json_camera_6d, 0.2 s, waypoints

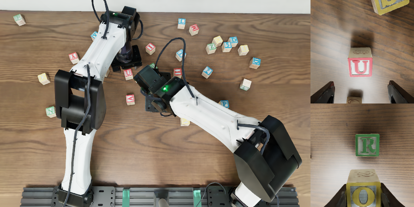R 14 -2 756, -7 7 99, 100 2 7, 30. L -103 -130 802, -1 34 94, 97 -24 10, 55. Camera 787, 2 -32 -95
{"right": {"position": [0.014, -0.002, 0.756], "rotation": [0.014, -0.997, 0.070, 0.997, 0.020, 0.073], "gripper": 0.030}, "left": {"position": [-0.103, -0.130, 0.802], "rotation": [-0.258, -0.910, 0.325, 0.966, -0.238, 0.100], "gripper": 0.055}}

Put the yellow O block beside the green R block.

{"right": {"position": [0.017, -0.001, 0.755], "rotation": [0.021, -0.997, 0.072, 0.998, 0.025, 0.066], "gripper": 0.015}, "left": {"position": [-0.104, -0.130, 0.803], "rotation": [-0.257, -0.911, 0.321, 0.966, -0.236, 0.104], "gripper": 0.054}}
